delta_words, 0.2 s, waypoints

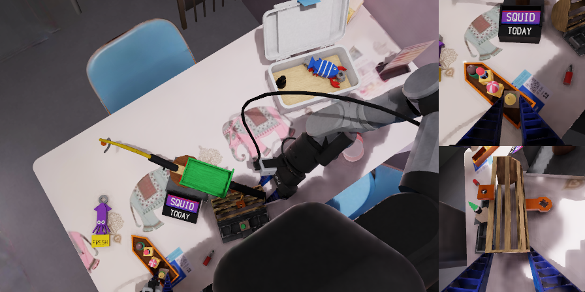R 125 985 91, -57 64 -51, -27 44 86, 52. L -154 955 -128, 6 68 73, 99 5 -13, 24. Camera 1014, 0 97 24, 100 0 0

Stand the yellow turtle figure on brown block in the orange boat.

R right 0 tipaway 0 close 12 L left 4 down 4 near 3 tipnear 1 ccw 1 close 14
